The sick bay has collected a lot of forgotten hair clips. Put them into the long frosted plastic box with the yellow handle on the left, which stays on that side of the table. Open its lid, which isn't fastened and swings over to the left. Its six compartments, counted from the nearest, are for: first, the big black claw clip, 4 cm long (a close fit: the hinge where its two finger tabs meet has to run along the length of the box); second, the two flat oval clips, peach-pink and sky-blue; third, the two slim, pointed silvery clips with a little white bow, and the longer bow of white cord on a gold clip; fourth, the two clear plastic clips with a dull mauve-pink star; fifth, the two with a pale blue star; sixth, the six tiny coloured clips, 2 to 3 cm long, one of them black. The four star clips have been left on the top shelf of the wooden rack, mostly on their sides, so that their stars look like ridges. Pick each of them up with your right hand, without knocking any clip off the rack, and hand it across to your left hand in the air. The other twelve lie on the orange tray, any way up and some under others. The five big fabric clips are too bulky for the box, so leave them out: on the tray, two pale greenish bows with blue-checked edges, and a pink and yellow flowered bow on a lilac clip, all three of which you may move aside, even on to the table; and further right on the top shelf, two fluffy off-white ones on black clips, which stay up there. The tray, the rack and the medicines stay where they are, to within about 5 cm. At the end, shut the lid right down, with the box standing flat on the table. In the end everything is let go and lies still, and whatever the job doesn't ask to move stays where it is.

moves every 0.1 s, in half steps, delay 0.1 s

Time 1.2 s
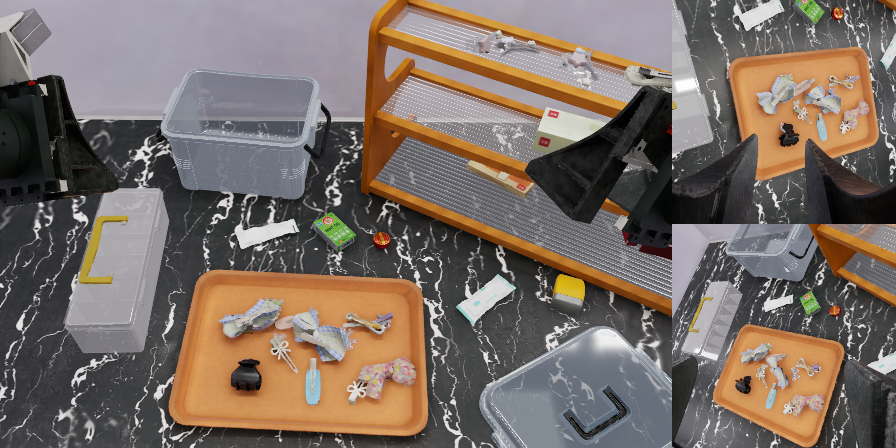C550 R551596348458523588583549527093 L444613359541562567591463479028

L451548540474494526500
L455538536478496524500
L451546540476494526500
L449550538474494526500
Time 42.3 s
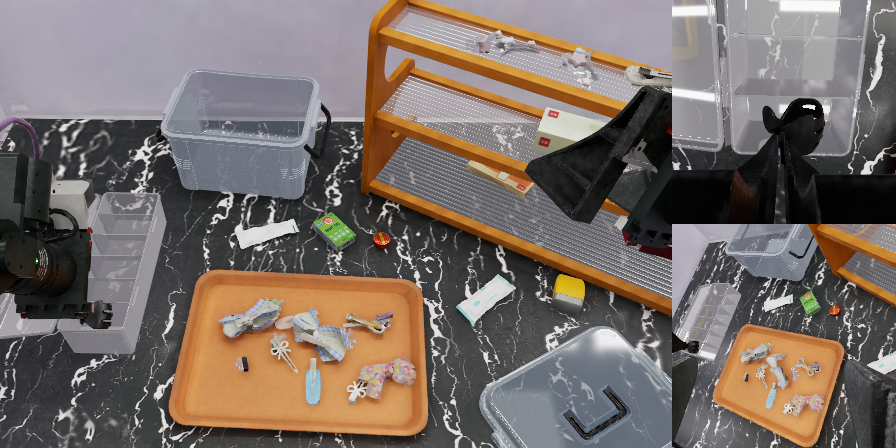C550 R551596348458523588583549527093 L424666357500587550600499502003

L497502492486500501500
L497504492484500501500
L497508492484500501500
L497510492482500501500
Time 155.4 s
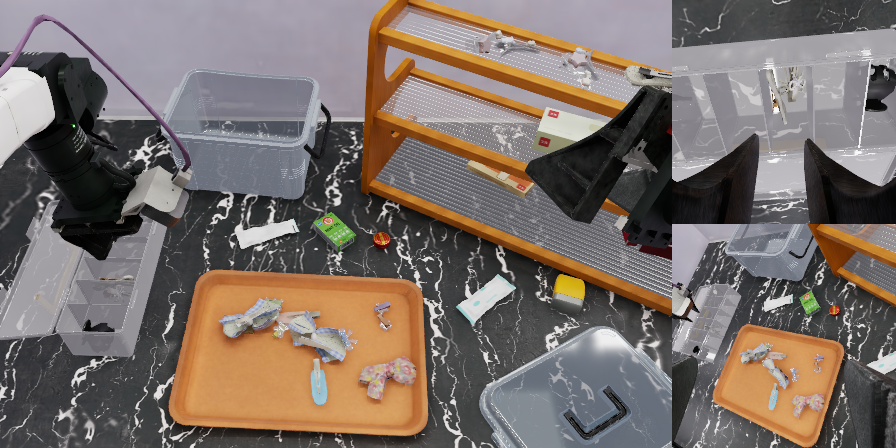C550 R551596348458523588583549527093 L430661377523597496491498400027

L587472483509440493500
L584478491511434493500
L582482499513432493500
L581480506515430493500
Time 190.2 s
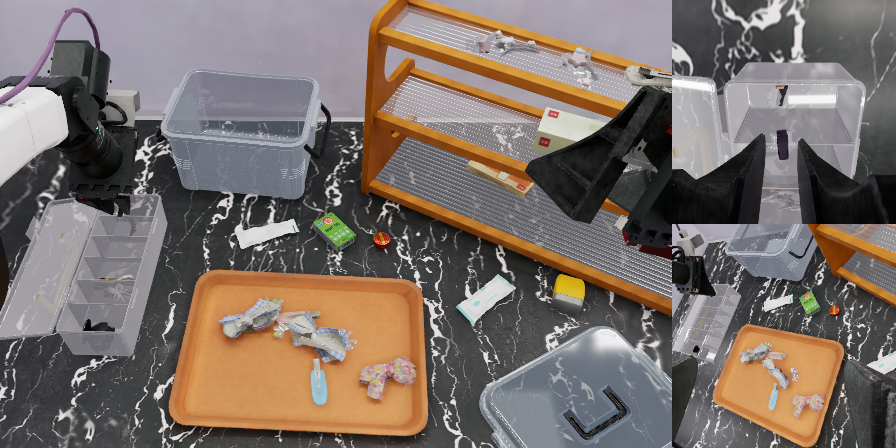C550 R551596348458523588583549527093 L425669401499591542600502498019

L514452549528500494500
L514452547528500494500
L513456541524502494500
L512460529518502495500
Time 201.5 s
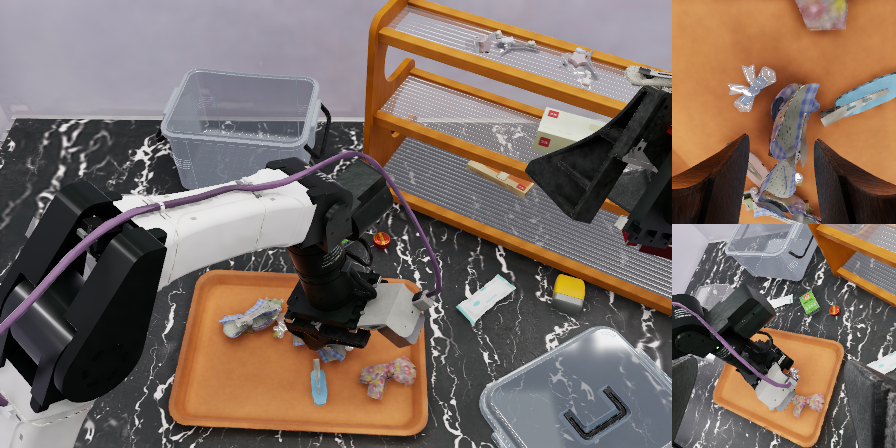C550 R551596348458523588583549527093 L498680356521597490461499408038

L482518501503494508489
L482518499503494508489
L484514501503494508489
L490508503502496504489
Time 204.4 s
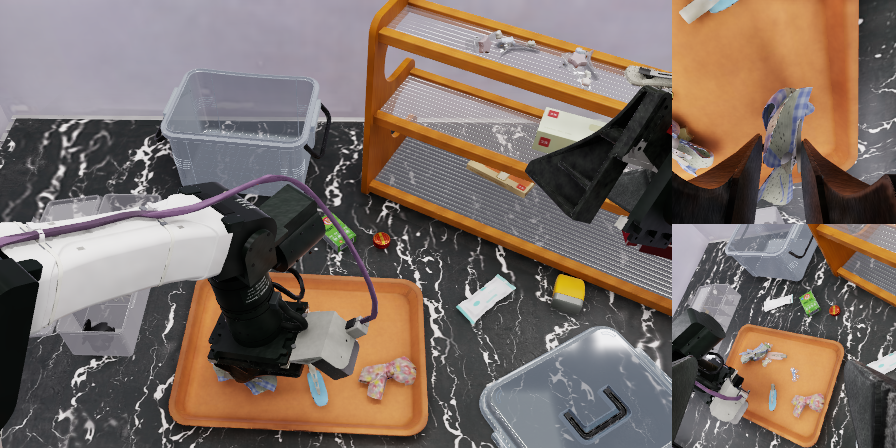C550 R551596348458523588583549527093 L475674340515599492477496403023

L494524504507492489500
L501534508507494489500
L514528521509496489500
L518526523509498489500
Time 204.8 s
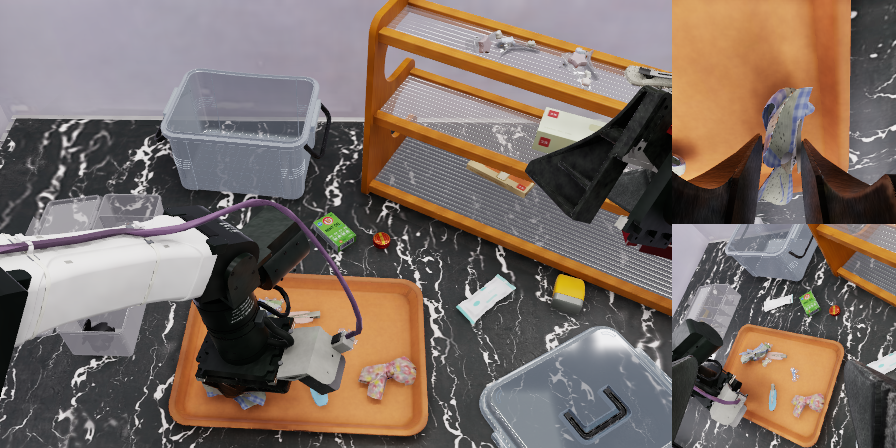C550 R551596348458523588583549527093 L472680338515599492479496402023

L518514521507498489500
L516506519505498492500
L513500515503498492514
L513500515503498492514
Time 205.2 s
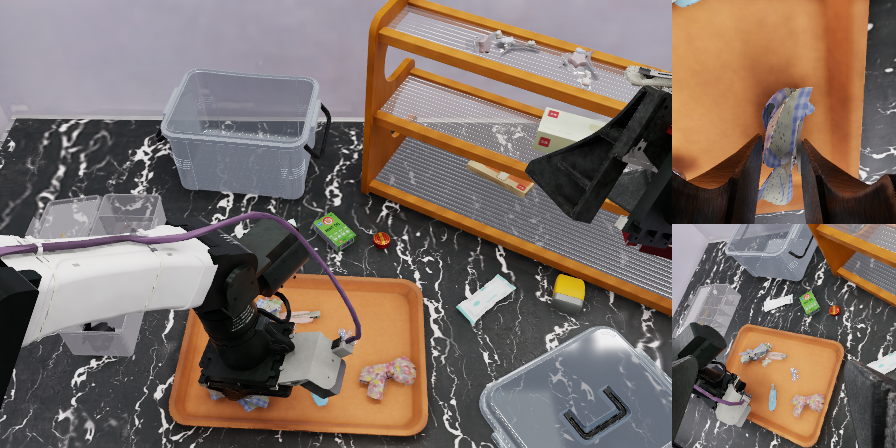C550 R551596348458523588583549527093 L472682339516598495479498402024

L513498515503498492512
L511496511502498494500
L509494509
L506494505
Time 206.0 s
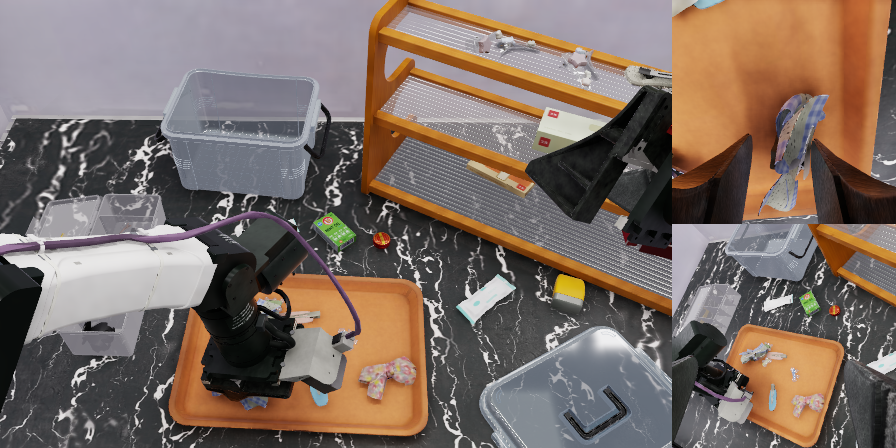C550 R551596348458523588583549527093 L474682341518598496480500402036

L510388501500486498494
L514392501500472498495
L516408501498458498500
L514438495496450502500
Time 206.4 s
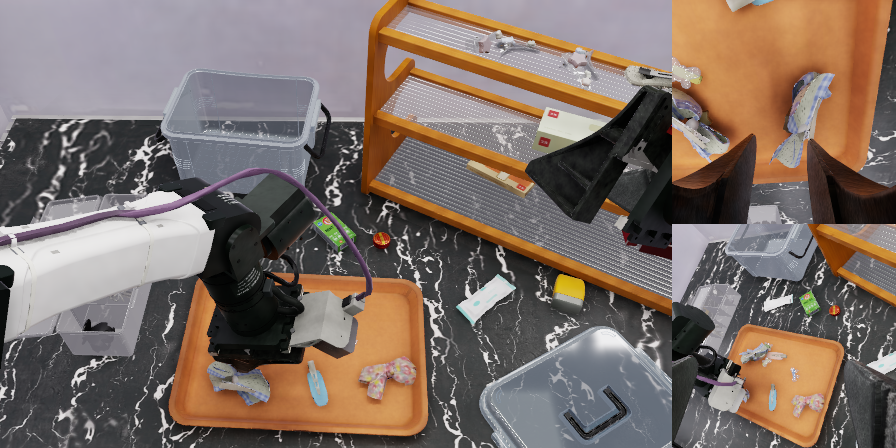C550 R551596348458523588583549527093 L477668345522598500490502401031

L513458493494444504500
L516470497494442504500
L518478503495440506500
L521484506497440508500
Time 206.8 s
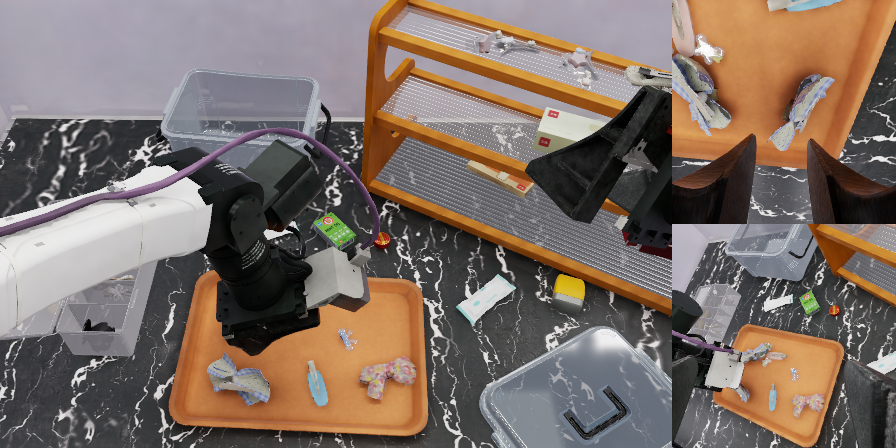C550 R551596348458523588583549527093 L479663345522597503514500401031

L521486508499440508500
L521486508499440508500
L521488508500440506500
L523488512500440506500
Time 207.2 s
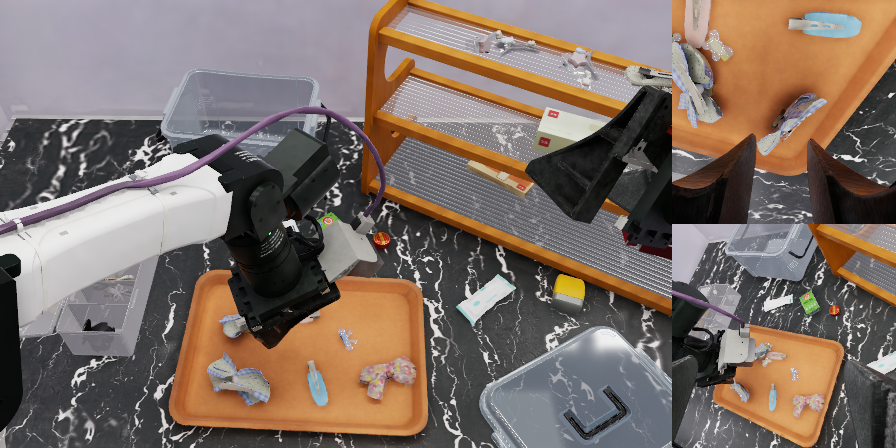C550 R551596348458523588583549527093 L483662348520598507544497410031

L523492512500440506500
L523492512500440506500
L523494512500438506500
L523496510503438508500
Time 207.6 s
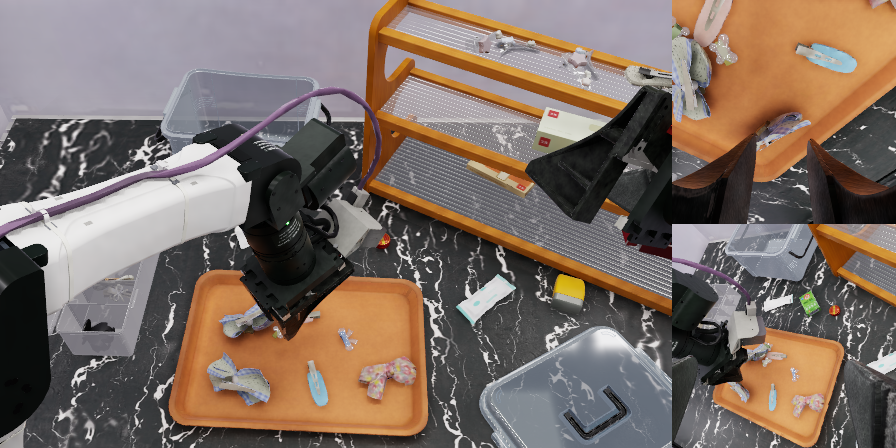C550 R551596348458523588583549527093 L487662349517598510567496426031

L523496512503438508500
L523500512503440508500
L521502514503440508500
L521504514503440508500
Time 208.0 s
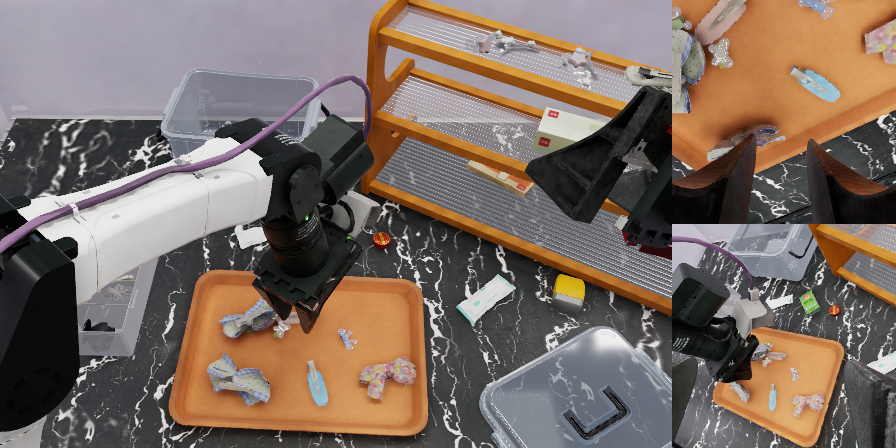C550 R551596348458523588583549527093 L491663351513598512585496448031

L521504514503438508500
L523506514505440508500
L521506514505440508500
L521508514505440508500
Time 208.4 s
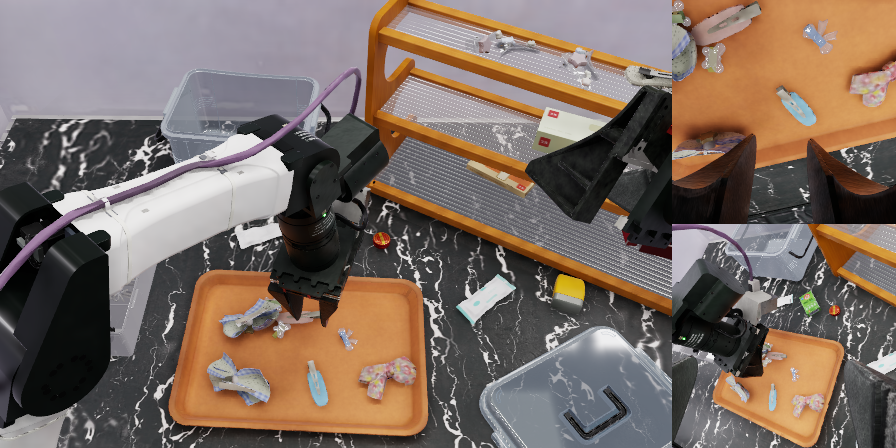C550 R551596348458523588583549527093 L495665354508599514596496474031

L521510514505440508500
L519512514503438508500
L519512513503438510500
L511506509505456510500
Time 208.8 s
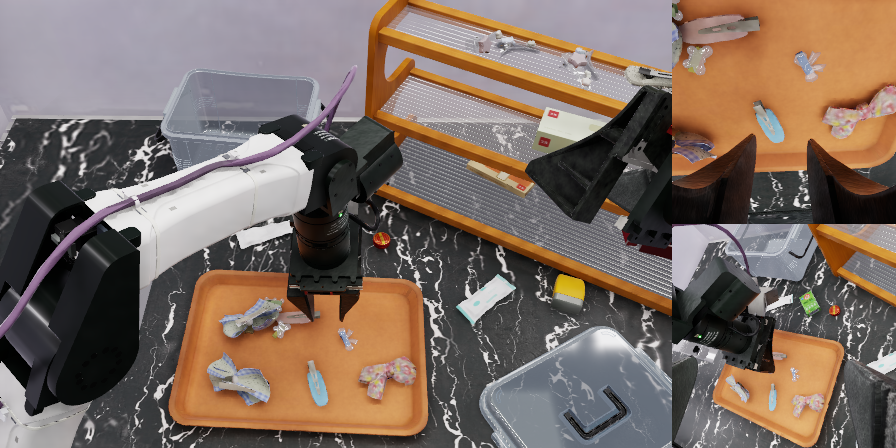C550 R551596348458523588583549527093 L499667356504599514600496498031

L509504507505460510500
L506504505505464510500
L511502507505464510500
L504504506505474510500
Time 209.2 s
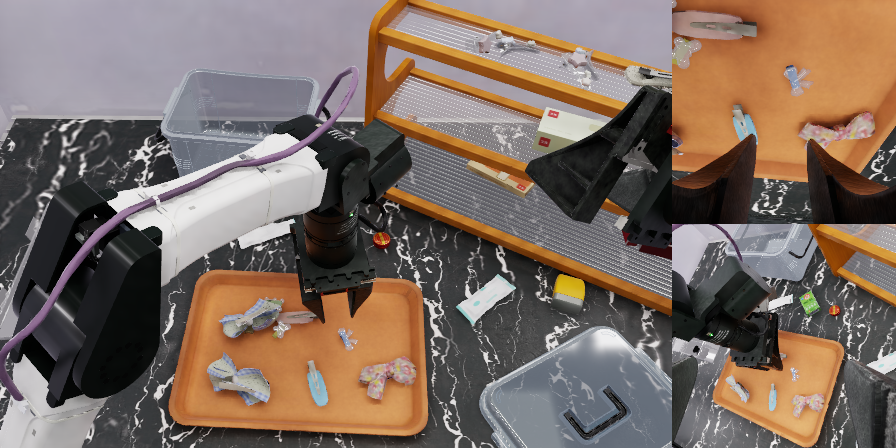C550 R551596348458523588583549527093 L502669357500599513598497521031

L502504502505474510500
L502504502505474510500
L506502505507472509500
L507504507507472509500
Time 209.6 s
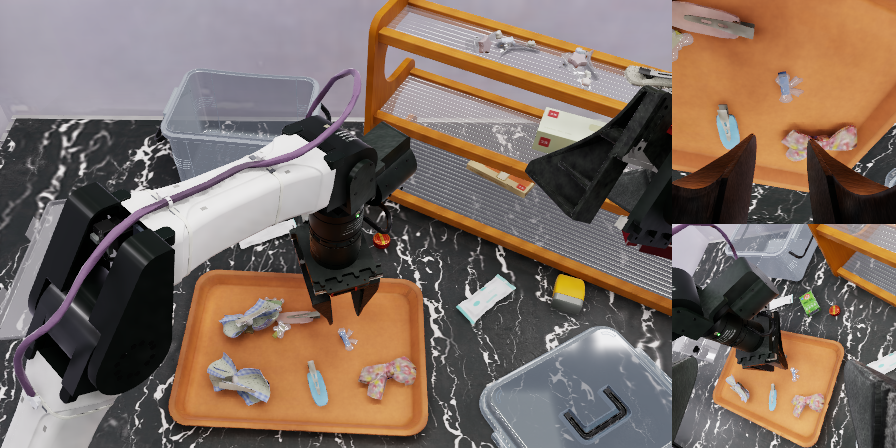C550 R551596348458523588583549527093 L503670358498599512595498532031

L500502504505482510500
L496500500505488510500
L492496501505496510500
L492494501507498509500
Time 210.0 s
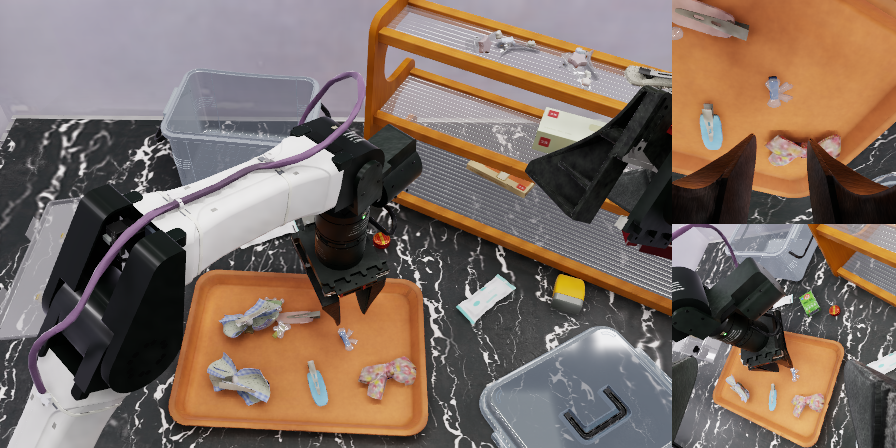C550 R551596348458523588583549527093 L505671358497599511591498542031

L492494501507500509500
L492494501507500509500
L494494500505502510500
L496496500505502508500
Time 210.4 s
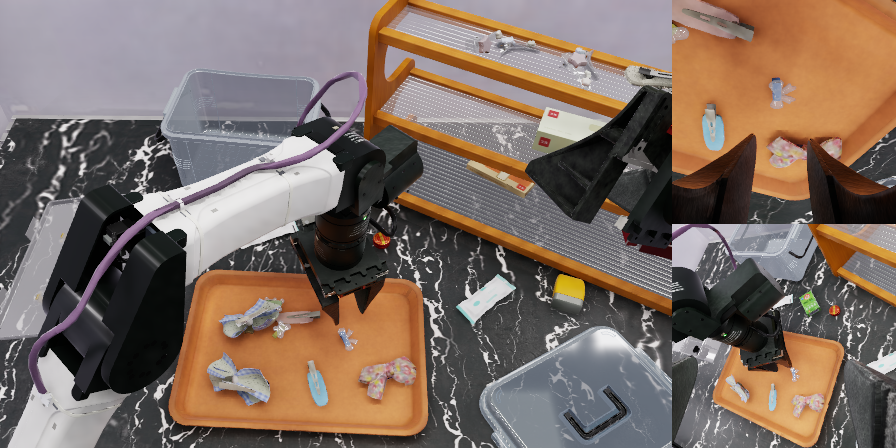C550 R551596348458523588583549527093 L504671358495599513591499542031

hold
L496504498
L496504498
L498504498
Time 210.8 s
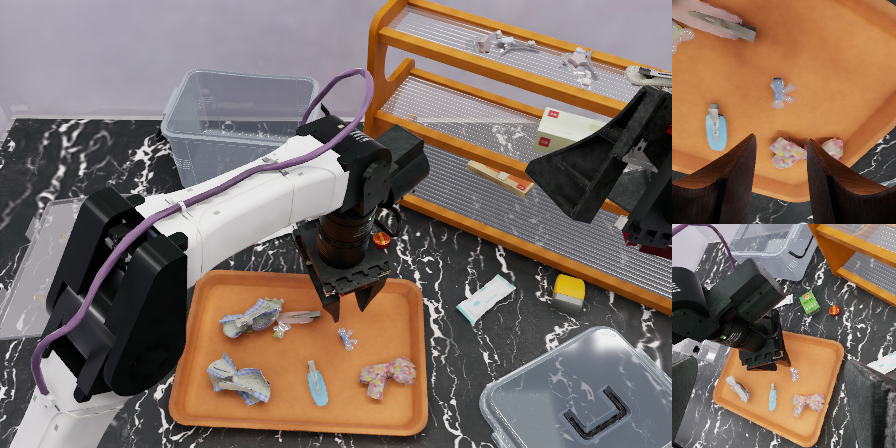C550 R551596348458523588583549527093 L504670359492599515591501541031

L500504498
L500504498
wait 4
L500526500
L500546500
L500546502
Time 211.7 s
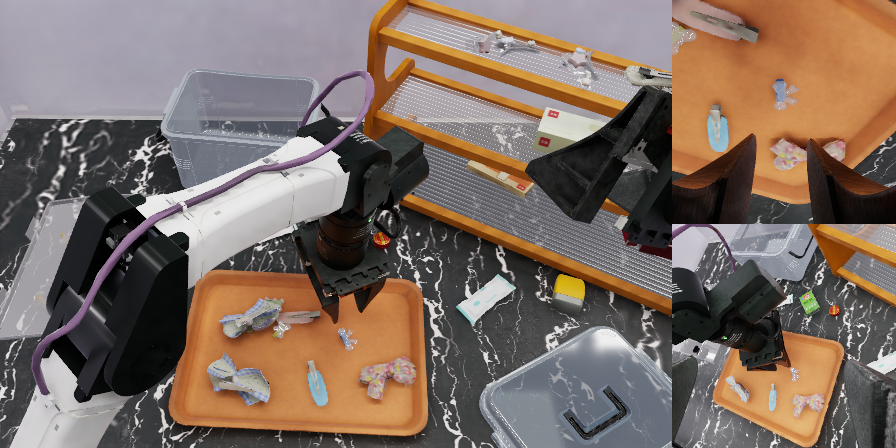C550 R551596348458523588583549527093 L503671358491599514591502541031

L504544506500500496500
L509536511502500494500
L509526509502500494500
L509526507
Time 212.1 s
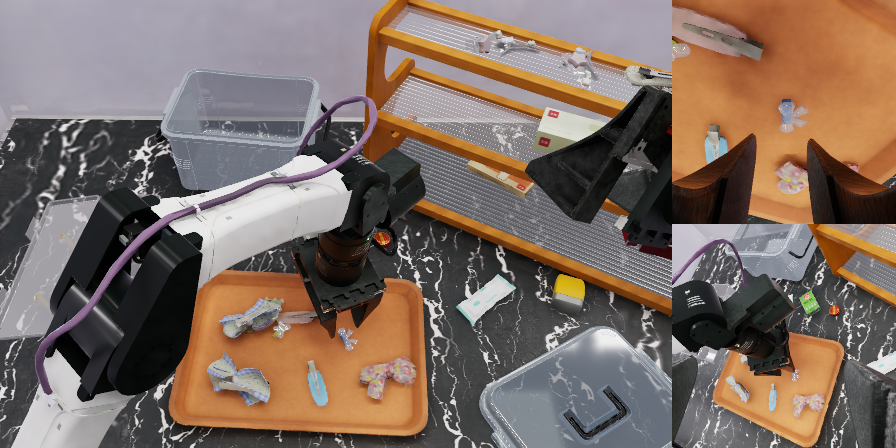C550 R551596348458523588583549527093 L503679358490599513591503541031

L508524505
L508524503
L506520502
L506512502
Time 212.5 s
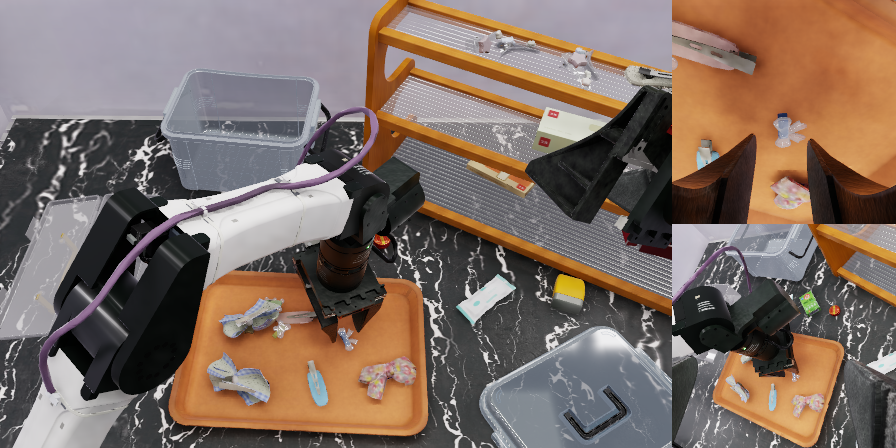C550 R551596348458523588583549527093 L503682358491599514591503541031

L506506502
L508506501
L506512502
L506516502
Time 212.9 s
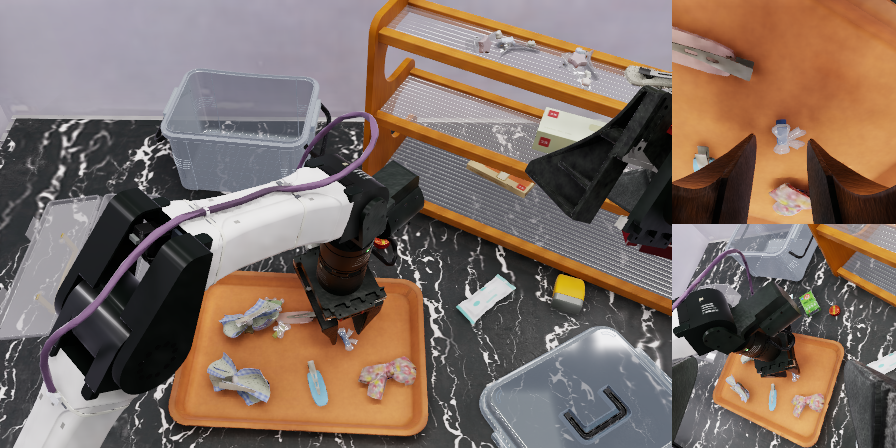C550 R551596348458523588583549527093 L503683358491599514591502541031

L504520500
L506514500
L504510500
L504508500500502496494
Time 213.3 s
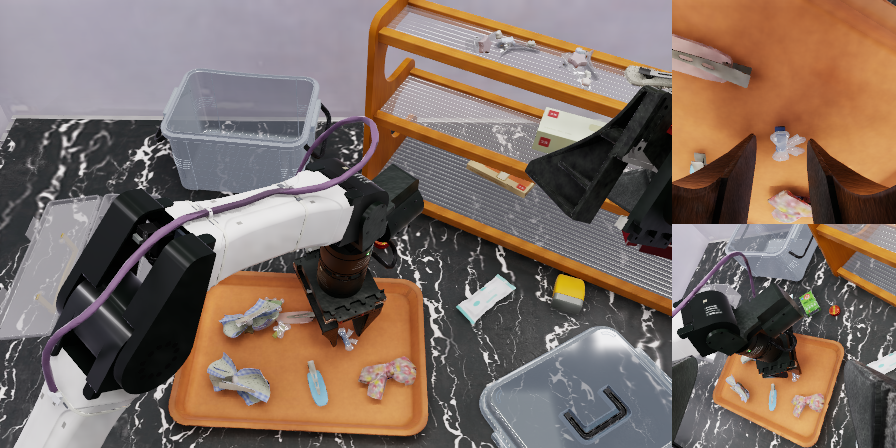C550 R551596348458523588583549527093 L503684358491599514591503541031

L504510500500502496494
L504508500500502496489
L500508498500500498489
L500508498498500500489
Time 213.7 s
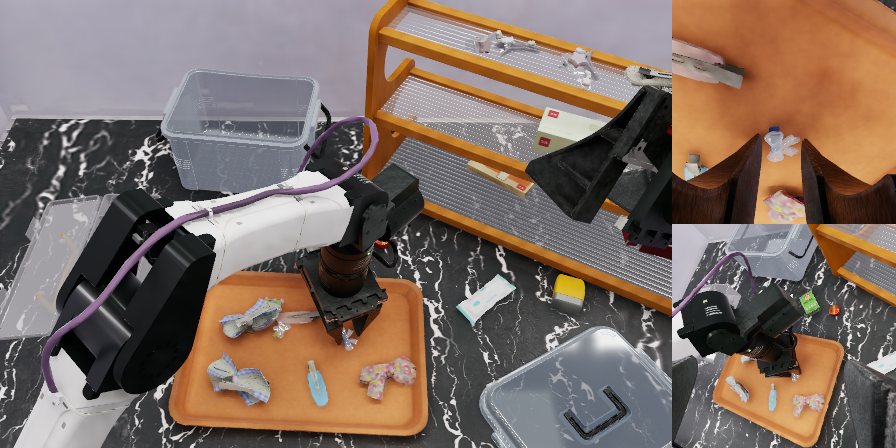C550 R551596348458523588583549527093 L505684359493599515591500541020

L496508496498500500489
L496508496498502500494
L496508496498502500494
L496508496498500502494
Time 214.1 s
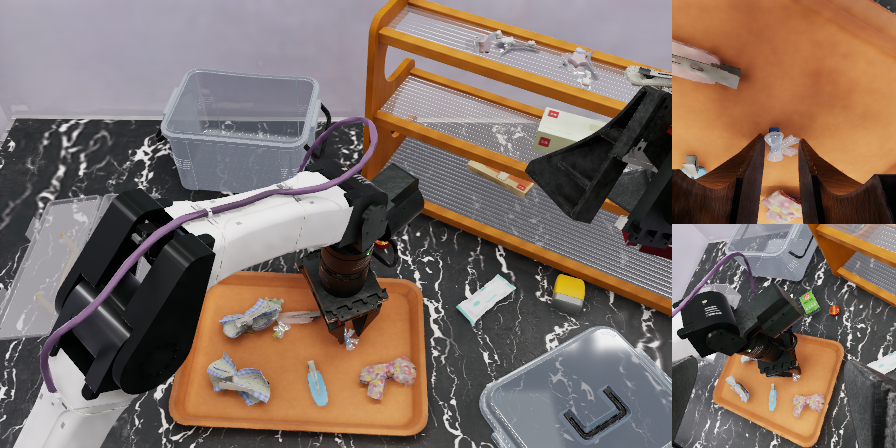C550 R551596348458523588583549527093 L505684359493599515591500541020

L496508496498500502504
L496508496
L496508496
L496508496
L496508496
L496508496
L496508496
L496508496
L496508496
L496508496
L496508496
L496508496
L496494496
L496480496
L496448496
L494414498
L475386516502504500500
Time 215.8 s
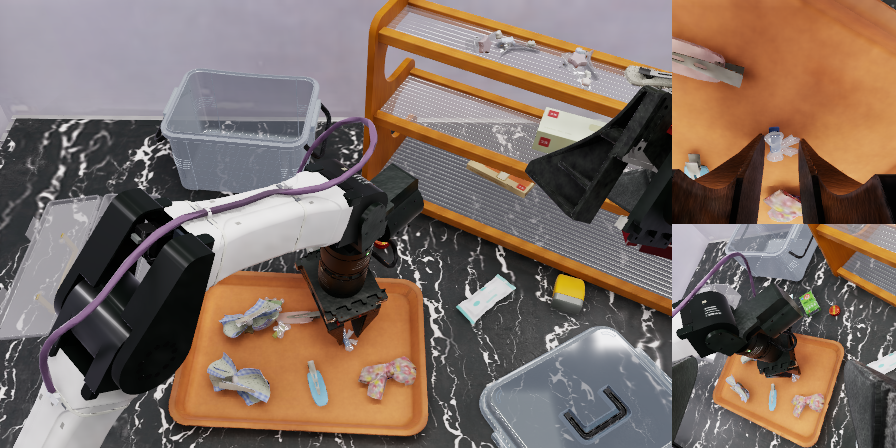C550 R551596348458523588583549527093 L504683358492599514591502541020

L459370535510508497500
L433382544512512499500
L418384551514514499500
L420382557520516498500
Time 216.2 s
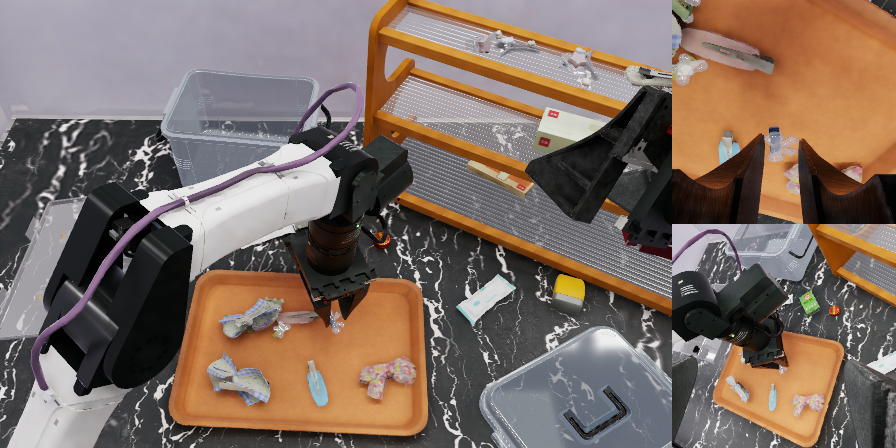C550 R551596348458523588583549527093 L497673362490599513592504539020

L422392556522518498500
L422406556522520498500
L420416555522520500500
L416430557522520500500
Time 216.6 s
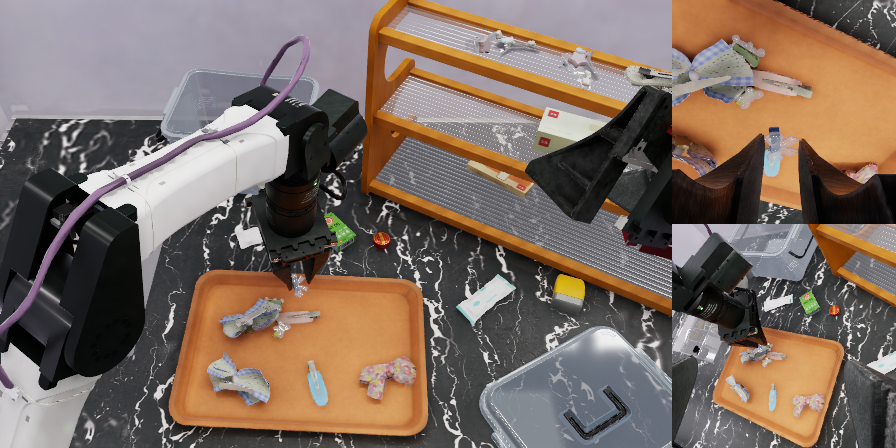C550 R551596348458523588583549527093 L487666368492598518594502535020

L415438561524520500500
L419442565526522500500
L419446569528522500500
L420446573530522500500
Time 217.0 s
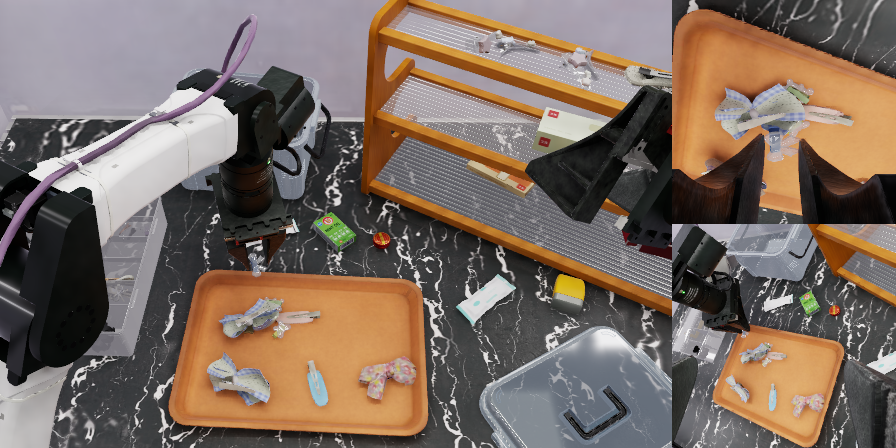C550 R551596348458523588583549527093 L474664374491597521596502529020

L422448573532522497500
L422446573532522497500
L422444575532522497500
L426442576532522497500
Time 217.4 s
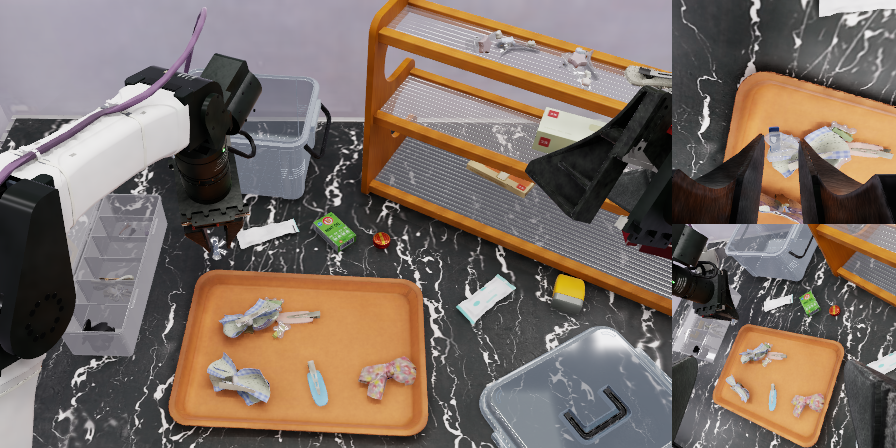C550 R551596348458523588583549527093 L459664383491596528598502521020

L430444576532524495500
L430446572532524495500
L432444572532524495500
L430442574532524495500
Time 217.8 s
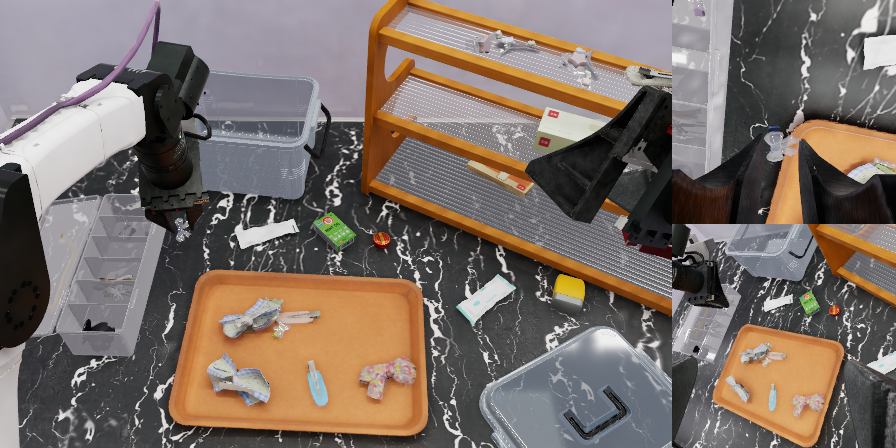C550 R551596348458523588583549527093 L448665390493594533599502516020

L432442576534524495500
L438446573532524497500
L457448562528522498500
L468460553526520498500
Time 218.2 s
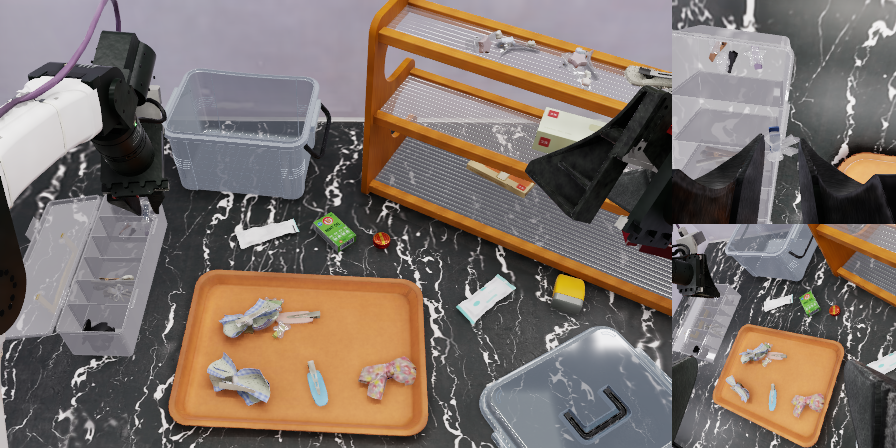C550 R551596348458523588583549527093 L435664397494591540600502510020

L478470550524518496500
L480476548522516496500
L477480544520512496500
L479484542518510497500
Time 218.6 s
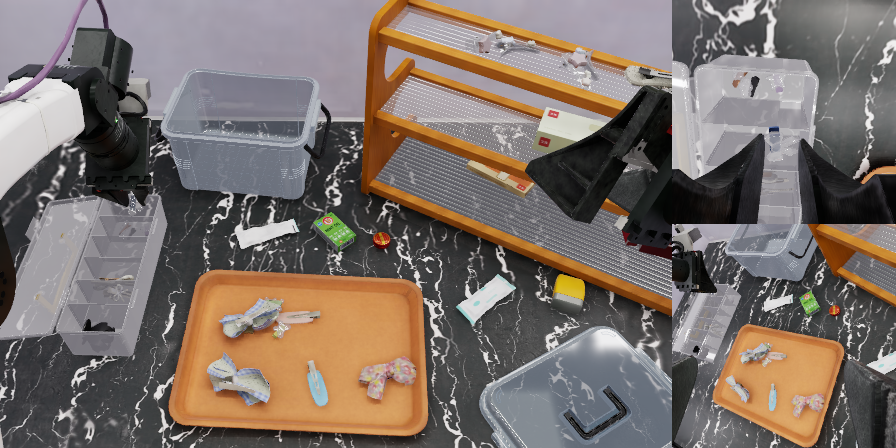C550 R551596348458523588583549527093 L431664401497589545600502504020

L485488537516510497500
L489490535514510497500
L489490533514510497500
L489488533514508497500
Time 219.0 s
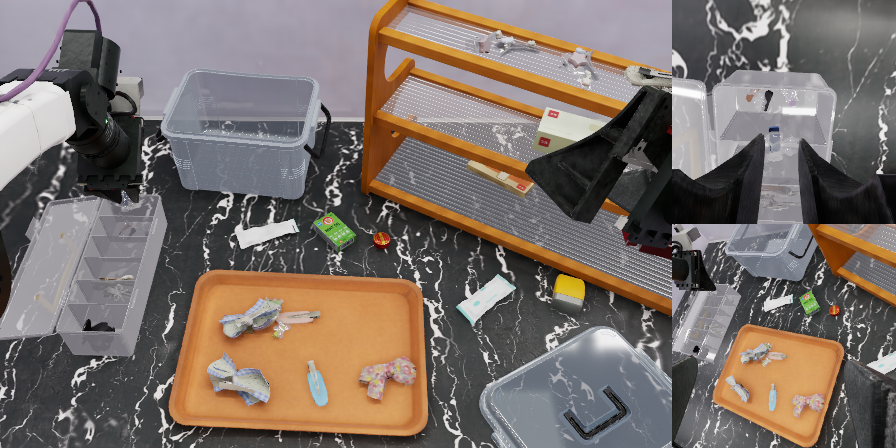C550 R551596348458523588583549527093 L428665403498588547600502502020

L489486533516508497500
L492482531514506495500
L496480528514506495500
L498476526514506495500
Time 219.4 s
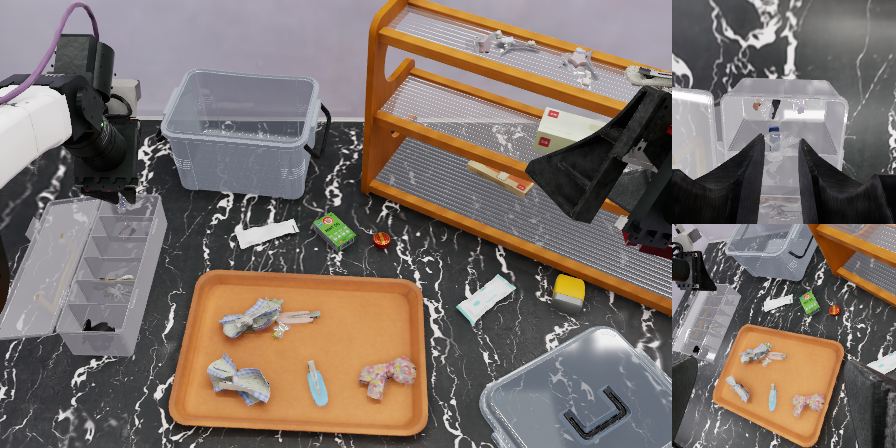C550 R551596348458523588583549527093 L426667404498588548600502501020

L500476526514506497500
L500476524512504497500
L500474524512504497500
L500474522512504497500
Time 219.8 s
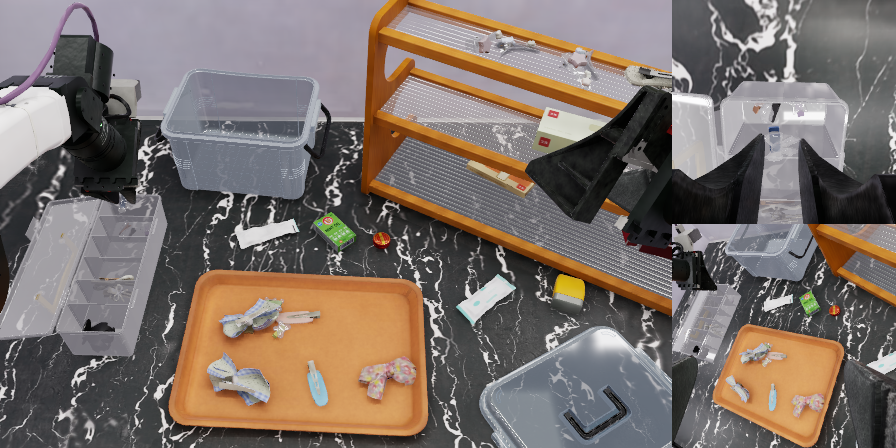C550 R551596348458523588583549527093 L427667405499587549600501500020

L500476520510502497500
L501478516508502497500
L501480512506502500500
L503482510
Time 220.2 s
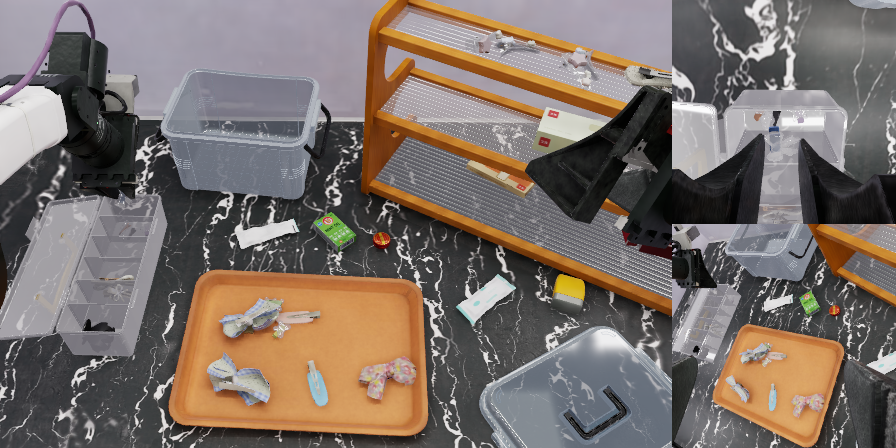C550 R551596348458523588583549527093 L426665406501586551600500499020

L500490504
L500496500
hold
hold
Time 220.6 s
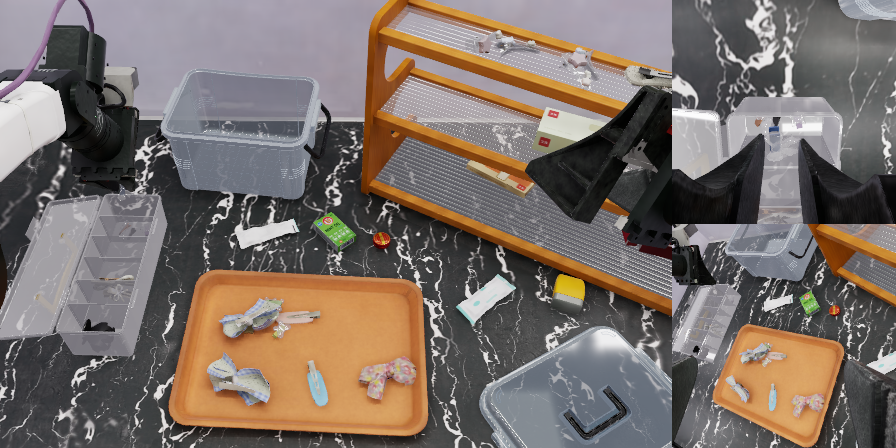C550 R551596348458523588583549527093 L426664408501585553600500498020

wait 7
L501514492
L501528488
L501540488
L501548488
L502540498
L500540506
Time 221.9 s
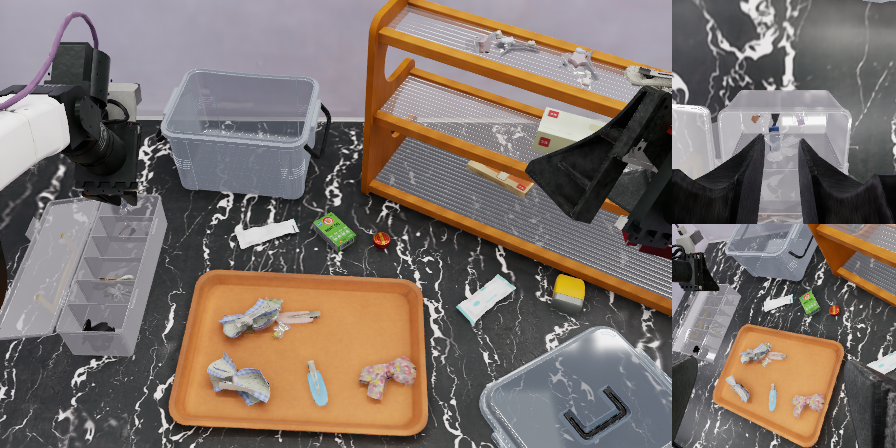C550 R551596348458523588583549527093 L426669405501586550600500498020

L501534510
L501534510
L500530506
L500532500
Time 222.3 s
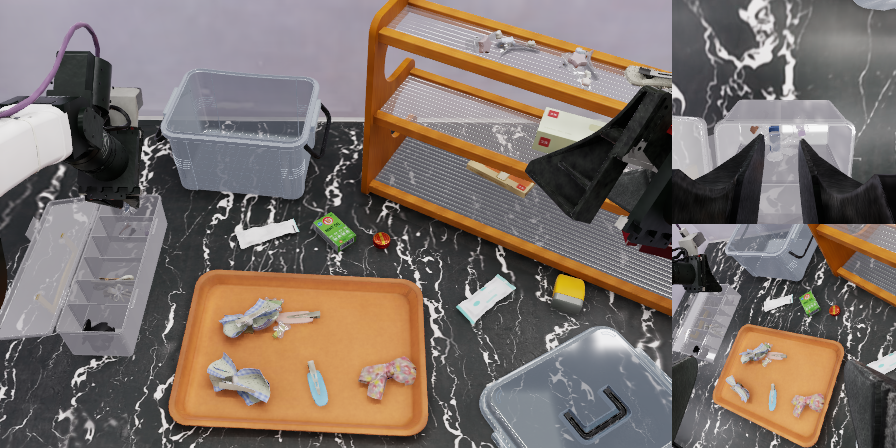C550 R551596348458523588583549527093 L426671407501584554600500498020

L502532496498500500514
L502532496498500500507
L502530496498500500505
L502528496
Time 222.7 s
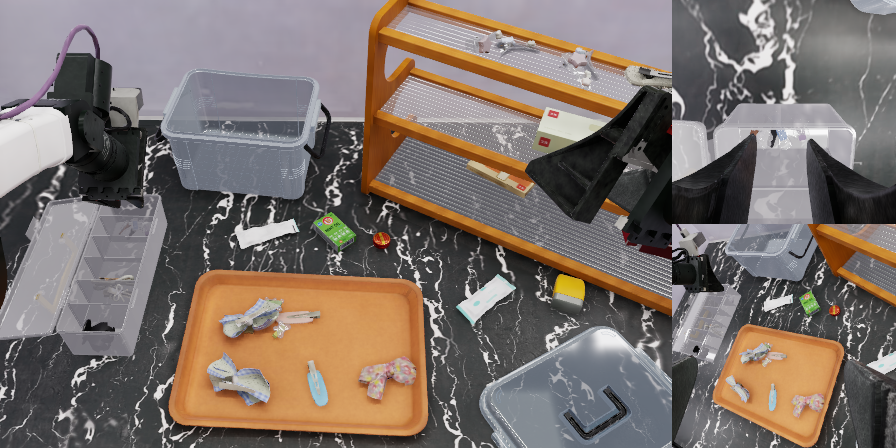C550 R551596348458523588583549527093 L426672407501584554600500498028

L502526496
L502520498
L500512498
hold
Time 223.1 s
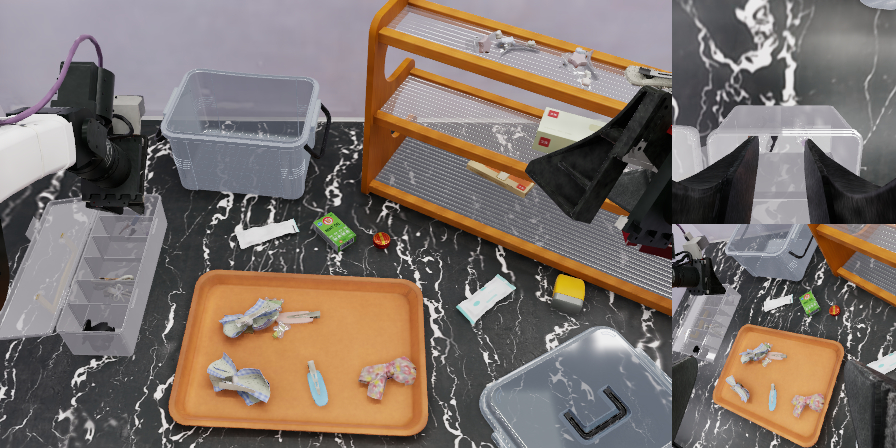C550 R551596348458523588583549527093 L426675407501585553600500498027

hold
L500490502
L500482506
L500466506
L500450506
L500436506
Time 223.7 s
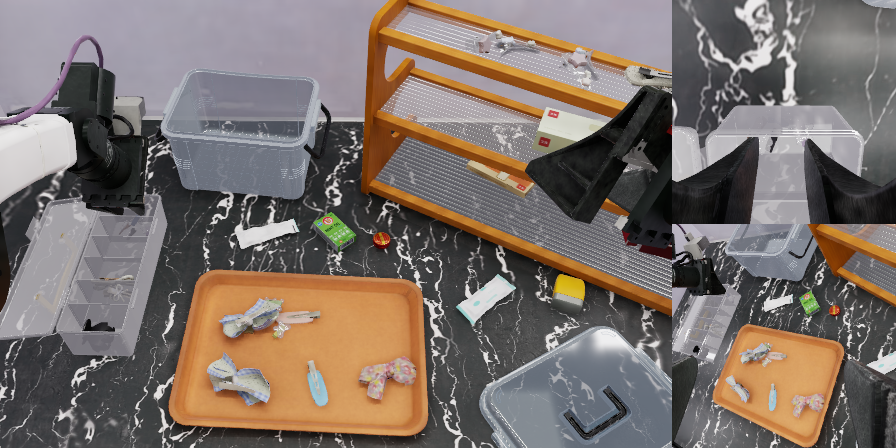C550 R551596348458523588583549527093 L426674407501585553600500498027

L500430504
L502408496
L503386490
L526402470494496500500
